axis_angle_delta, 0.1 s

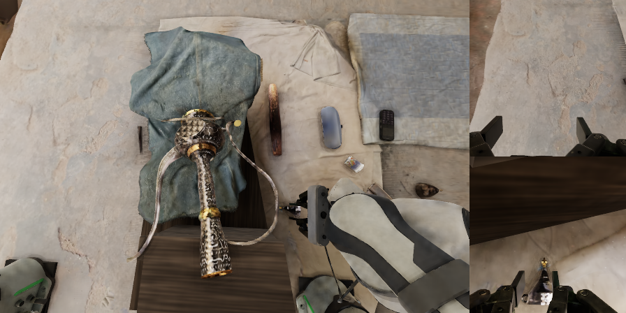R 262 -360 80, 1 46 -89, 100 -3 0, 36. L 345 528 381, 46 -1 -89, 0 -100 1, 88. Camera 297 -196 685, 20 3 -98, 5 -100 -2

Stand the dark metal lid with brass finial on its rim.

right position: 0.4 0.7 0.0; rotation: 0.67 -0.24 0.71 1.4; gripper: 3.6
